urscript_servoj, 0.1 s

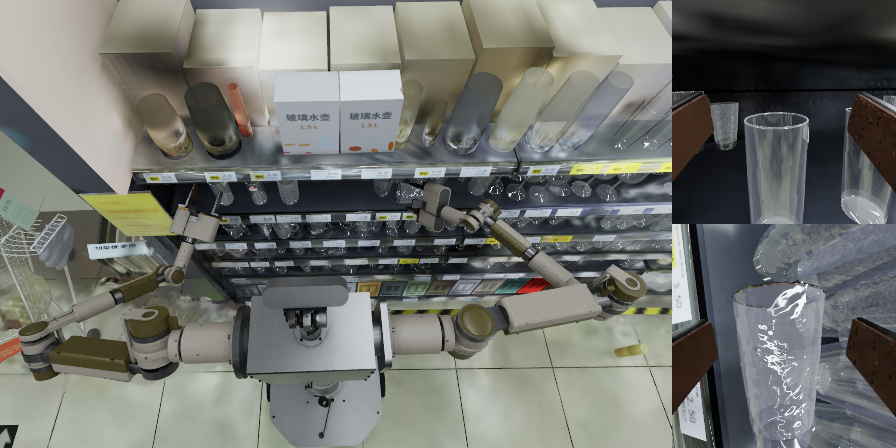R joints -10 8 -117 74 30 -51, 532 -355 75, 70 38 -61, 69 -12 71, 83. L joints 43 12 -115 85 54 -151, 528 363 162, 92 -30 25, -31 -95 -1, 84. Camera -161 -48 1230, 46 -2 -89, -4 -100 0
servoj([-0.1691, 0.1457, -2.0383, 1.2848, 0.5255, -0.8857]) # right
rq_move(3) # right
servoj([0.7543, 0.2134, -2.0051, 1.4895, 0.9504, -2.6307]) # left
rq_move(0) # left

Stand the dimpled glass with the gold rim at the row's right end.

servoj([-0.1677, 0.1547, -2.0398, 1.2480, 0.5367, -0.8492]) # right
rq_move(1) # right
servoj([0.7524, 0.2143, -2.0038, 1.4818, 0.9448, -2.6284]) # left
